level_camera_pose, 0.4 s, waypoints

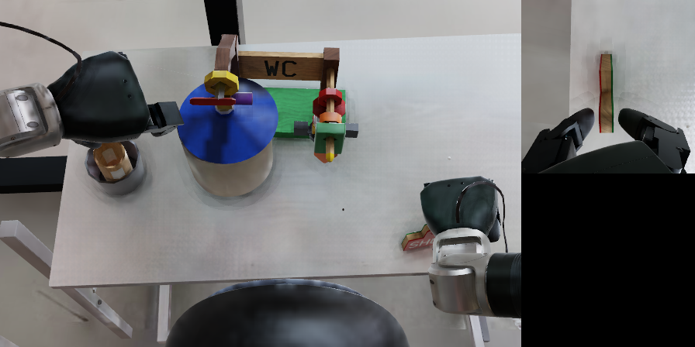R 230 734 290, 25 97 5, -20 0 98, 25, tips -14 69 131, -14 102 128, -50 44 61. L -167 562 340, -5 99 9, 98 3 21, 52, tips 31 54 123, 34 116 129, 53 42 46. Camera 766, -3 89 46, 100 3 0
R557683323525597505480500598025t500500500i500500500m500500500 L458640335495599509598503521052t500500500i500500500m500500500

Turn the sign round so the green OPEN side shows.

R557684322525597505480500598031i500499500 L453646336498600505593500537058i500499500
